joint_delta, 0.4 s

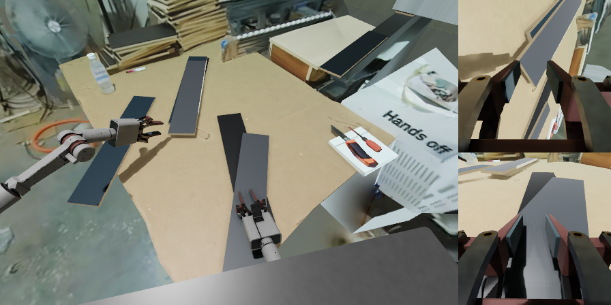R joints 63 -103 -107 -111 -43 21 26, 438 -137 35, 93 2 -37, 3 -100 0, 31. L joints -122 -65 144 -92 -37 37 -94, 762 139 89, 57 -60 -55, 38 -40 83, 36. Torso joints 542. Base. Head -12 52. Camera 113 -11 696, 61 -13 -78, -20 -98 0

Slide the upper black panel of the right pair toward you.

R502516480470511548498506 L500500500500500500500501 B500500500 E501499
